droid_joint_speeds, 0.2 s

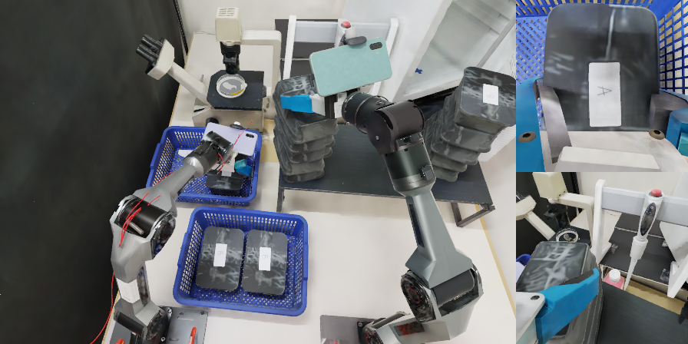R joints 25 91 -118 -3 60 141, 451 -78 403, 80 32 -51, 37 -93 0, 109. L joints -21 113 -88 14 46 108, 463 143 49, 43 -2 -90, -3 -100 1, 117. Camera -81 7 915, 53 3 -85, 6 -100 0

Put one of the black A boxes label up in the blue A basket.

[0.00, 0.01, -0.01, 0.00, 0.00, 0.00, 0.14, -0.01, 0.01, -0.01, 0.01, 0.00, -0.01, 0.20]
